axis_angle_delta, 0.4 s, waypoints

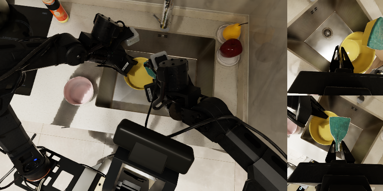R 389 38 178, 46 39 -80, 65 -76 1, 15. L 438 143 131, 40 -50 -77, -57 -79 22, 5. Camera 231 21 677, 19 8 -98, 39 -92 0

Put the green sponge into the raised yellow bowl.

right position: -0.7 3.4 -0.5; rotation: 0.03 -0.01 1.00 13.3; gripper: 0.0
left position: 0.0 0.0 -0.2; rotation: 0.22 0.03 0.97 0.1; gripper: 0.0
